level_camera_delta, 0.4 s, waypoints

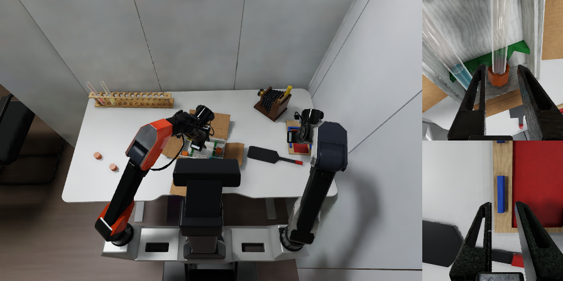R 364 916 503, 3 90 42, 100 0 -7, 19. L -31 918 484, 26 95 15, 40 -25 88, 28. Camera 986, -1 88 48, 100 1 0

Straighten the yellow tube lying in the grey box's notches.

R500500500500500500501 L511541506500501501501
